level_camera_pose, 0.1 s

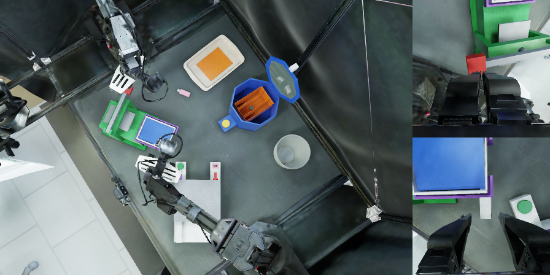R -148 1195 104, -3 91 41, 91 19 -37, 42. L -260 1082 347, -23 96 -17, -43 -26 -87, 0. Camera 1283, 1 99 16, 100 -1 0
R463799276497591541591519463042 L435771337477596483457474413000

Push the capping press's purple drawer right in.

R463799276498591541591519463014
